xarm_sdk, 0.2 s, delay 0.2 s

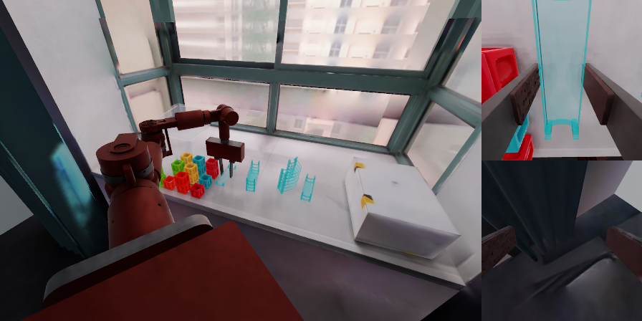R 613 -404 -99, 76 1 -65, 1 -100 0, 94. L 399 702 36, 1 0 -100, 61 -79 0, 40. Base. Head 58 33. Camera 78 45 589, 43 71 -55, 86 -52 0
right.set_servo_cartesian([612.9, -404.3, -99.3, 179.8, -49.4, 0.7])
right.set_gripper_position(850)
left.set_servo_cartesian([399.1, 701.7, 35.9, 179.7, -0.6, 37.9])
left.set_gripper_position(358)
base.move(0.0, 0.0, 0.0)
head.move(58.4, 32.8)

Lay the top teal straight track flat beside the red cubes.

right.set_servo_cartesian([612.9, -404.4, -99.3, 179.7, -49.4, 0.8])
left.set_servo_cartesian([398.9, 701.3, 21.5, 179.8, -0.7, 37.9])
left.set_gripper_position(297)
head.move(58.2, 32.8)
